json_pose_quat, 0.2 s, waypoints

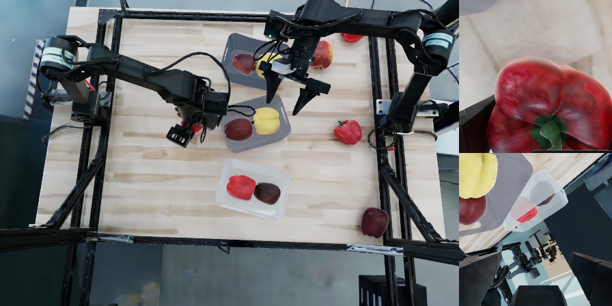R -13 -97 200, -82 28 -50, -53 -71 46, 80. L -20 146 52, -1 1 -100, -90 43 1, 63. Camera -309 25 959, 21 1 -98, 3 -100 0
{"right": {"position": [-0.013, -0.097, 0.200], "rotation": [0.057, 0.781, -0.374, -0.496], "gripper": 0.080}, "left": {"position": [-0.020, 0.146, 0.052], "rotation": [0.001, 0.536, -0.844, -0.004], "gripper": 0.063}}

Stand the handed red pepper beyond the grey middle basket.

{"right": {"rotation": [0.058, 0.780, -0.375, -0.497]}, "left": {"position": [-0.020, 0.145, 0.042], "rotation": [0.000, 0.537, -0.844, -0.004], "gripper": 0.023}}
